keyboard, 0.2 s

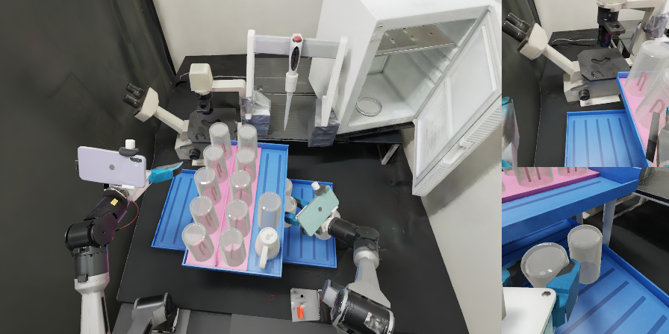R 108 880 426, -61 47 63, 72 0 69, 56. L -286 656 468, 16 44 88, 98 0 -17, 116. Camera 993, -1 83 56, 100 1 0

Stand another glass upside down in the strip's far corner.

R> d4 r17 w2 i1 e1 x41
